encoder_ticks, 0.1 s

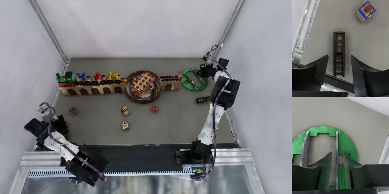R joints -24 134 100 -5 -42 -31, 576 -445 55, 79 38 -48, 45 -89 3, 27. L joints 58 39 21 -34 27 29, 153 433 63, 67 23 -71, 33 -94 1, 52. Camera -184 -23 902, 54 -2 -84, -2 -100 2
1780,3572,3181,1986,1575,1695,27,2713,2494,2283,1656,2360,2376,52

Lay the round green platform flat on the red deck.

1780,3594,3178,2002,1580,1700,26,2713,2494,2283,1656,2360,2376,52
